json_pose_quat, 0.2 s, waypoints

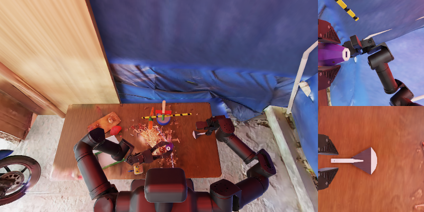R 444 -342 63, 1 0 -100, 99 12 1, 26. L 291 -48 232, 35 -94 6, -88 -35 -32, 44. Camera 64 8 1268, 45 1 -90, -1 -100 -1
{"right": {"position": [0.444, -0.342, 0.063], "rotation": [0.002, 0.664, 0.748, 0.002], "gripper": 0.026}, "left": {"position": [0.291, -0.048, 0.232], "rotation": [0.311, 0.490, -0.479, 0.658], "gripper": 0.044}}

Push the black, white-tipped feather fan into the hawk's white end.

{"right": {"position": [0.444, -0.340, 0.059]}, "left": {"rotation": [0.312, 0.490, -0.479, 0.658], "gripper": 0.000}}
